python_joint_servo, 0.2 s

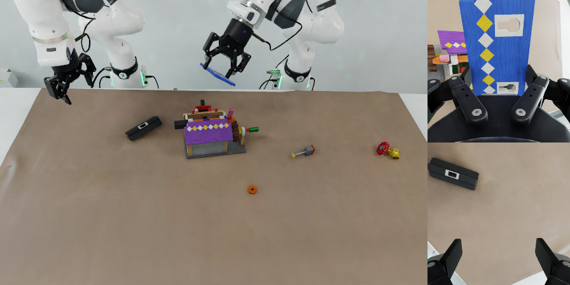R joints 14 -23 -14 -129 -6 108 -54, 440 -414 253, 0 -1 -100, 86 -52 0, 88. L joints -20 -29 -30 -142 -32 157 -31, 387 -1 296, 46 -48 -74, -2 -84 54, 76. Camera 1073 -34 853, -60 3 -80, 2 100 3
right.servo_j([0.249, -0.393, -0.237, -2.251, -0.113, 1.878, -0.941])
right.gripper.move(0.088)
left.servo_j([-0.354, -0.508, -0.526, -2.474, -0.557, 2.732, -0.543])
left.gripper.move(0.076)

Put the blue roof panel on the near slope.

left.servo_j([-0.316, -0.510, -0.572, -2.459, -0.406, 2.698, -0.449])
left.gripper.move(0.036)
